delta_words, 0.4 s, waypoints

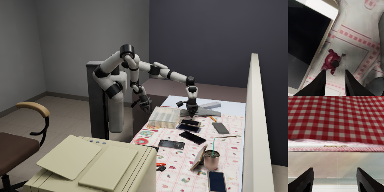R 39 776 1793, 38 92 -10, 25 0 97, 50. L 336 794 1774, 0 100 0, -9 0 100, 22. Base. Camera 829, 0 34 94, 100 0 0

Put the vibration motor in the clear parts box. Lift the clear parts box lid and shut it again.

R right 1 down 7 near 2 tipaway 0 open 2 L down 7 tipaway 0 close 1 B500500500
